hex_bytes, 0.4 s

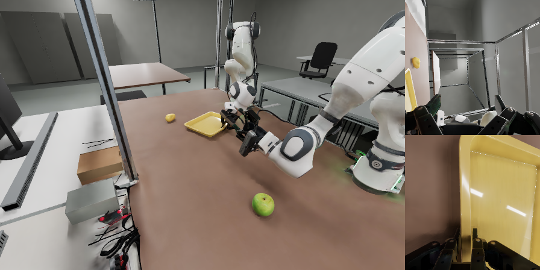R 146 602 1130, -38 87 32, -66 -50 56, 18. L 151 341 749, -57 -29 77, 17 -96 -24, 84. Camera 624, 0 50 86, 100 1 0

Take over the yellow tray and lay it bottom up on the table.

7FF9546BB800800800FF9800800800800800800000
